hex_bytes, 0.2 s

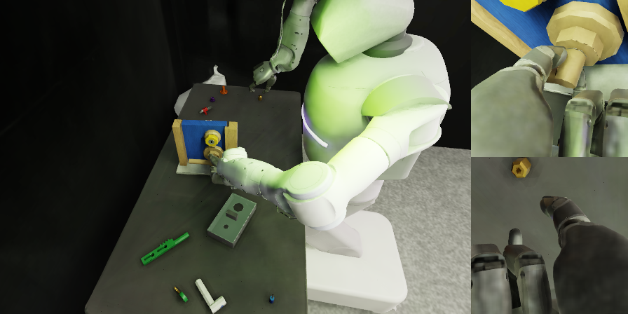R 117 746 1190, -7 93 37, 98 12 -13, 39, tips -53 -66 200, -51 -114 199, -29 -73 101, -9 -76 96, 11 -84 87. L -91 744 712, -32 12 94, 15 99 -7, 16, tips -42 84 192, -44 113 194, -23 80 98, -2 81 92, 15 86 84. Camera 826, 0 72 70, 100 0 0

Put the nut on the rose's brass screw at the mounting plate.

8228228407D580B830979800800800800800800800800800800800800800800800800800800800800800FFF800800800800800800800800800800800800800800800
